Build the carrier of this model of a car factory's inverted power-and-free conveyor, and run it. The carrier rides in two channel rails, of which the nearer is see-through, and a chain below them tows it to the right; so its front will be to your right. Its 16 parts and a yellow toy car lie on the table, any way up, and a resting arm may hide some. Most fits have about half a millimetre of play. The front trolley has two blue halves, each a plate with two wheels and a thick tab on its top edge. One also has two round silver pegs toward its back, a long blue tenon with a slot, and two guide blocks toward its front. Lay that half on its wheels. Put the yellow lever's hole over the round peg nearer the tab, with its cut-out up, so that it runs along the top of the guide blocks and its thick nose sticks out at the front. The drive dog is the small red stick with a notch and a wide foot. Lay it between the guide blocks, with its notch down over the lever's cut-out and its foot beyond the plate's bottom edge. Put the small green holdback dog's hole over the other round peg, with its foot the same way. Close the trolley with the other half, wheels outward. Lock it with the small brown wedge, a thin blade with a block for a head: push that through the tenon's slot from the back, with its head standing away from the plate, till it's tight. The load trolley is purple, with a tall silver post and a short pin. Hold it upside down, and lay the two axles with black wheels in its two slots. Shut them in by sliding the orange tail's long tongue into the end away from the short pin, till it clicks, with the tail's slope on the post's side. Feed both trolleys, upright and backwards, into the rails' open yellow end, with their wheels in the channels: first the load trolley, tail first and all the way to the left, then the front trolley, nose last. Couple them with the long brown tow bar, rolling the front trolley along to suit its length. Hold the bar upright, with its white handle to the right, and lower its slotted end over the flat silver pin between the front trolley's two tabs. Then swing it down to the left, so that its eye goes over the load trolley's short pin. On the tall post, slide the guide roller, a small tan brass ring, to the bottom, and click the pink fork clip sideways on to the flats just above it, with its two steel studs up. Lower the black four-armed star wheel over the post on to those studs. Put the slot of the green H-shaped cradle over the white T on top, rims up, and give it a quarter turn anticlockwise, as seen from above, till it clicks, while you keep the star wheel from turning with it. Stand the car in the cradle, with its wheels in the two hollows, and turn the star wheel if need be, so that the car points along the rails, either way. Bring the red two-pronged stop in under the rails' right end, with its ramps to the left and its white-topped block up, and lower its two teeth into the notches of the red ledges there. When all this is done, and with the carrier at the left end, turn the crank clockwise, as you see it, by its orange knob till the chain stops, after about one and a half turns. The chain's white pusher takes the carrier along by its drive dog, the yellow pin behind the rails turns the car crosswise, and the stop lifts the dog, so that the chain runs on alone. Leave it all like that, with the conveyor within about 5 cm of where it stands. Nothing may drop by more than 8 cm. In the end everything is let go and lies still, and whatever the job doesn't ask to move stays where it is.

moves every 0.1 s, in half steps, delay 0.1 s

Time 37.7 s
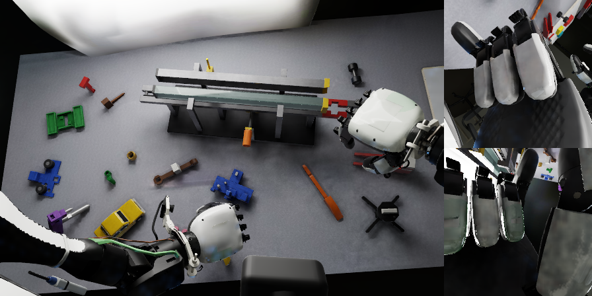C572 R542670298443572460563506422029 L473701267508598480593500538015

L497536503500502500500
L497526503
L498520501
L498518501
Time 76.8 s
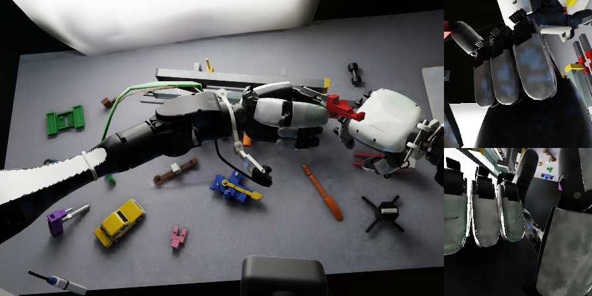C572 R542670298443571459562506422029 L521626301567426506566563540011

L505502483487506497493
L503502482489508496493
L503502487492506496493
L502502493
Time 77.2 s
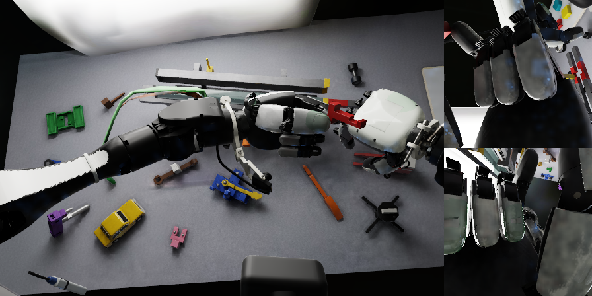C572 R542670298443571459562506422029 L522626299566425508569564533011

hold
hold
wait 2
L501504486485506497493
L503506472471512496493
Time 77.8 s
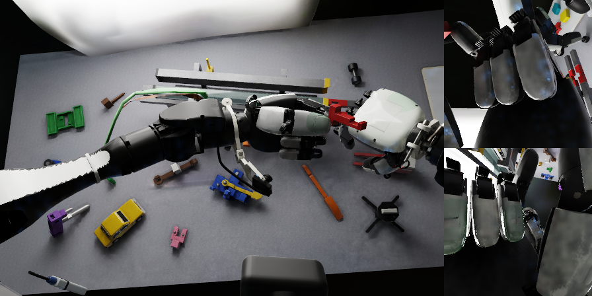C572 R542670298443571459562506422029 L522627298565425513570566527011

L502512465465514495493
L501516466465514495493
L498522476461512496493
L496524480460510499493
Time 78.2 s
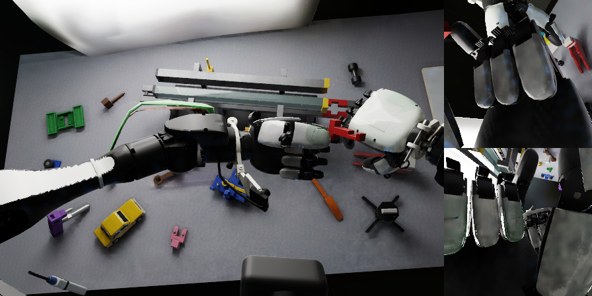C572 R542670298443571459562506422029 L521629293564427525574567506011

L494530487462508500493
L491534492462506500493
L491540495460504502493
L489542496460502502493
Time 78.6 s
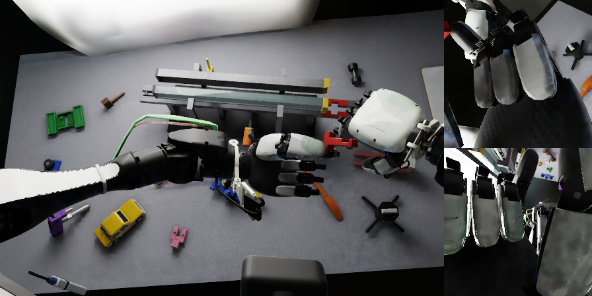C572 R542670298443571459562506422029 L520637290566439543573566482011

L487546497461500503493
L486548499461500503493
L483550498461500503493
L482552500460498504493
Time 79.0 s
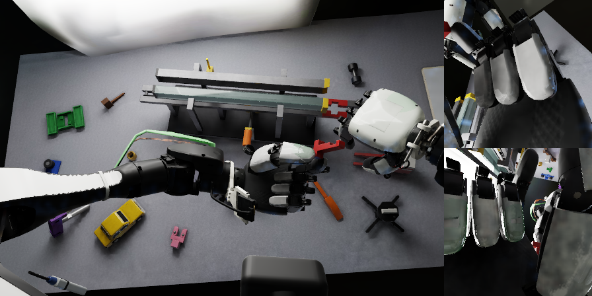C572 R542670298443571459562506422029 L517645290567452557572561466011

L480554501460496504493
L479554499463496505493
L477556498463496505493
L475556497463496505493
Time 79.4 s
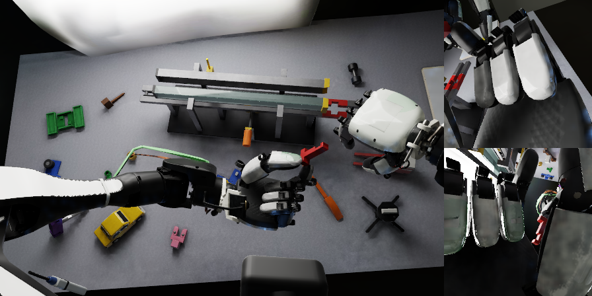C572 R542670298443571459562506422029 L513656290566472569571552453011

L472556497460494504493
L472556497460494504493
L469556494463492505493
L468556492463492505493
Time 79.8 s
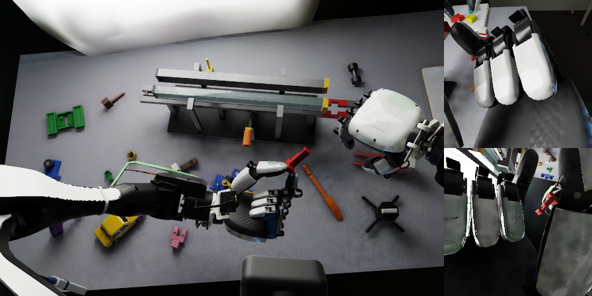C572 R542670298443571459562506422029 L507667290564494577572540443011

L465558492461492506493
L465556492463490505493
L464554491464488503493
L463554489461490503493
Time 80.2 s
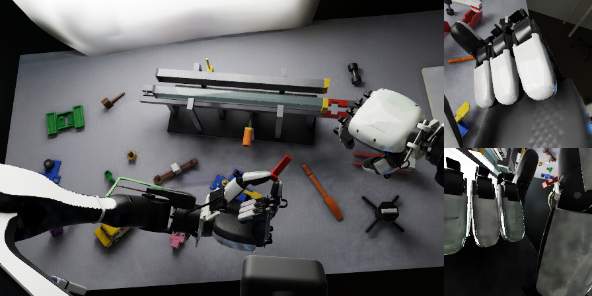C572 R542670298443571459562506422029 L500678288558517580575527440011

L461552488461490503493
L460548489464488503493
L459546487464486503493
L460544486464486501493
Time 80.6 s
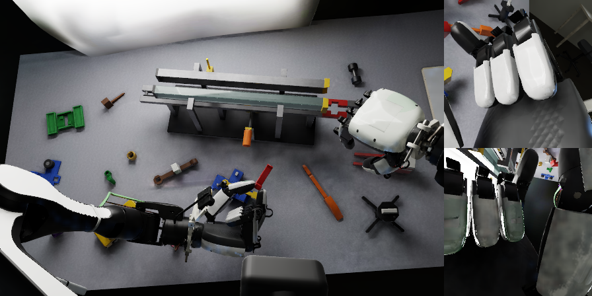C572 R542670298443571459562506422029 L492689286549543576581510442010

L475528492479492499493
L478524492482492500493
L477524493477490501493
L474526490478492502493
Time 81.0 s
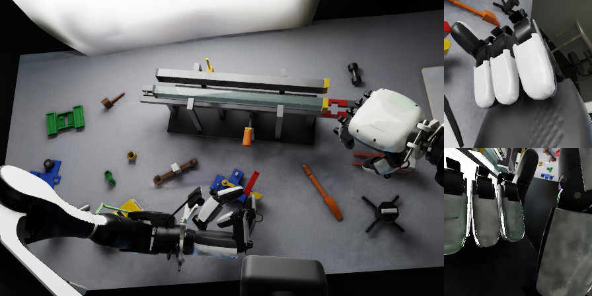C572 R542670298443571459562506422029 L487694284545553572584503445010

L485514494488496502493
L489510496490496500493
L486512496489494499493
L485512494489494499493
